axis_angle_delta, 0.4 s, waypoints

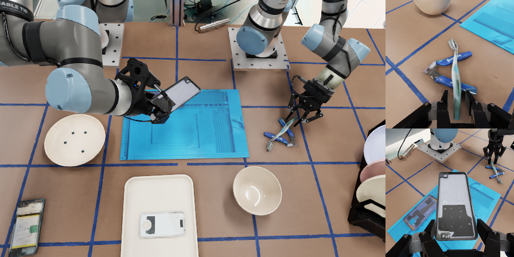R 451 -52 212, -41 50 -76, 77 64 0, 74. L 393 435 24, 40 -44 -80, -75 -66 0, 33. Camera 853 -12 814, -48 7 -88, 4 100 7

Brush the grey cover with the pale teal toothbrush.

right position: 0.0 0.0 0.0; gripper: 3.3
left position: 0.0 -0.1 1.5; rotation: -0.82 0.46 0.35 0.3; gripper: 0.0
